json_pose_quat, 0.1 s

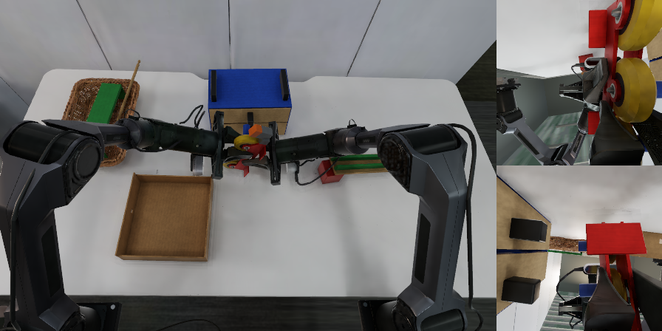R 376 -18 84, 5 93 -36, -99 1 -12, 27. L 370 -12 132, 5 -93 -36, 99 0 13, 27. Camera 0 10 733, 47 -4 -88, -2 -100 3
{"right": {"position": [0.376, -0.018, 0.084], "rotation": [0.435, -0.605, 0.561, 0.360], "gripper": 0.027}, "left": {"position": [0.370, -0.012, 0.132], "rotation": [0.435, 0.610, 0.556, -0.359], "gripper": 0.027}}

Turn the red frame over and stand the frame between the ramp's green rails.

{"right": {"position": [0.376, -0.018, 0.083], "rotation": [0.433, -0.605, 0.563, 0.360], "gripper": 0.000}, "left": {"position": [0.370, -0.012, 0.134], "rotation": [0.436, 0.610, 0.555, -0.360], "gripper": 0.040}}
